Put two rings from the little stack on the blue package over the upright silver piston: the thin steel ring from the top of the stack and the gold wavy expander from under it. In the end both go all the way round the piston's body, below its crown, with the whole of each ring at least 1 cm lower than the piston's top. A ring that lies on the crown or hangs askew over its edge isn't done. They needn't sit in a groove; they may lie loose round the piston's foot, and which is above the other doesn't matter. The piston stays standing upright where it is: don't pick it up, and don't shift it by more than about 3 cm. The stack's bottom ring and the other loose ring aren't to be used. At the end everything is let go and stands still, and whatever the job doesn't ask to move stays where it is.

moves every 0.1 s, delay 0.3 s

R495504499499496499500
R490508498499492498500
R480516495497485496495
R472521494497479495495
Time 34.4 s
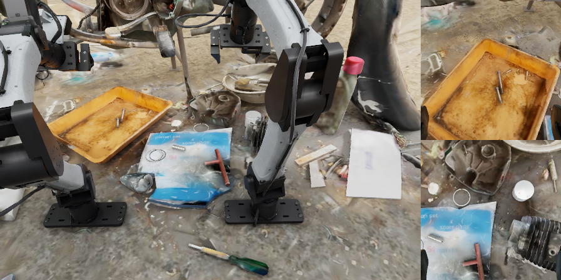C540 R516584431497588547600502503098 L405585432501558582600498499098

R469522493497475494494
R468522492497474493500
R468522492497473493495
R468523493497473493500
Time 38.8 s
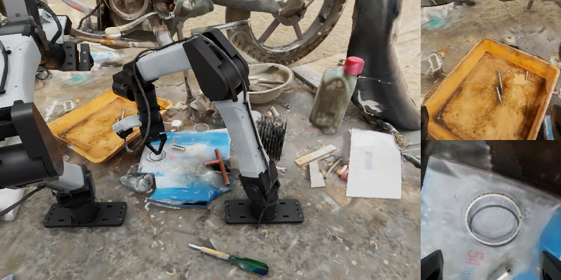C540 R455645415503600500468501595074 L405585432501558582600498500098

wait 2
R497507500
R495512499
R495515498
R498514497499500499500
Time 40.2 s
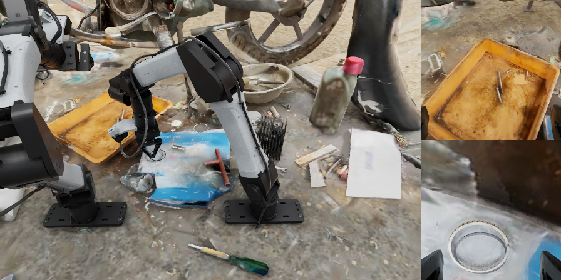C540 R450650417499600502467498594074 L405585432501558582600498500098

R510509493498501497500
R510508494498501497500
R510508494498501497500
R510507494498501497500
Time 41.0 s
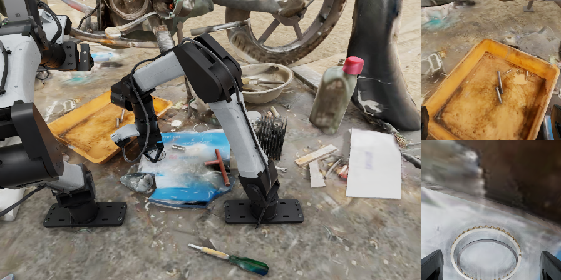C540 R452654415502600500467500594074 L405585432501558582600498500098

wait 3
R503501500
R505502499
R503502499
R500499501
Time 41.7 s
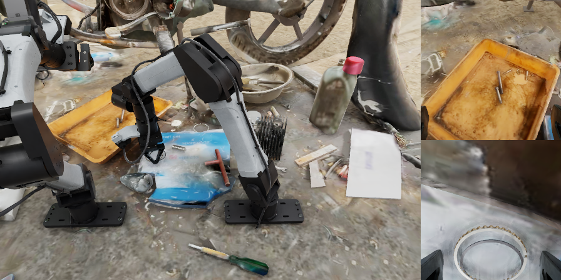C540 R452654415502600499467501594074 L405585432501558582600498500098

R500500500500500500500
hold
hold
hold
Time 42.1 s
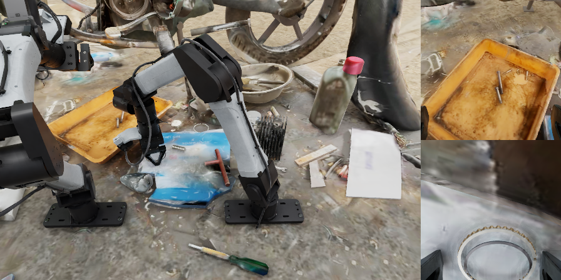C540 R453656414503600499467502594074 L405585432501558582600498500098

R500500500500500500495
R500500500500500500495
R500500500500500500491
R500500500500500500491
R500500500500500500491
R500500500500500500491
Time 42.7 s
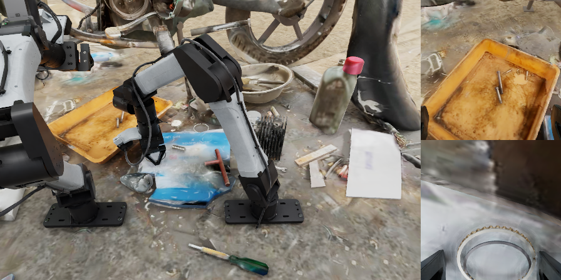C540 R453656414503600499467502594068 L405585432501558582600498500098

R500500500500500500491
R500500500500500500491
R500500500500500500495
R500500500500500500495
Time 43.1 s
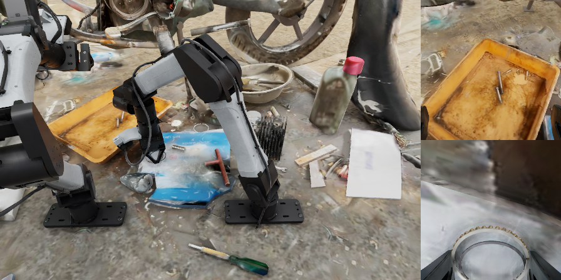C540 R453656414503600499467502594056 L405585432501558582600498500098

R500497500500500500495
R499495500500500500506
R498488501
R497482502
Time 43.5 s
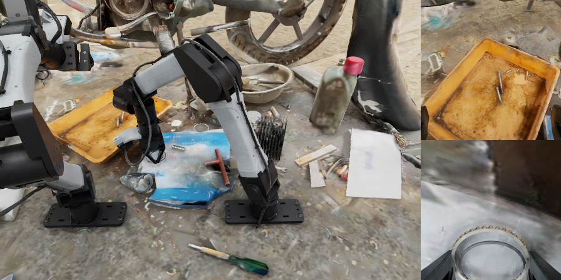C540 R453656414503600499467502594056 L405585432501558582600498500098

R496472503
R492462507503500504500
R490467508504500505500
R488473509505500507500
